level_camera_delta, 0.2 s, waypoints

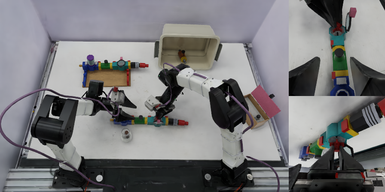R 73 891 441, -50 73 -46, 67 -2 -75, 12. L -41 868 451, 98 17 -6, -6 0 -100, 50. Camera 954, 1 85 52, 100 -1 0

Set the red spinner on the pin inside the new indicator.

R502509501500501499488 L500500500500500500501
